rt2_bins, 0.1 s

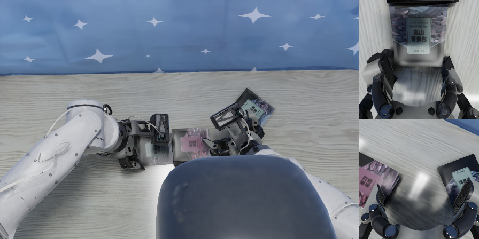R 430 -70 30, 67 39 -63, 50 -87 0, 121. L 382 139 10, 2 -39 -92, -100 -5 0, 80. Camera 84 48 1300, 28 -1 -96, -2 -100 0

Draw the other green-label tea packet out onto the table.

0 128 128 128 128 128 128 0 128 139 128 128 128 128 108
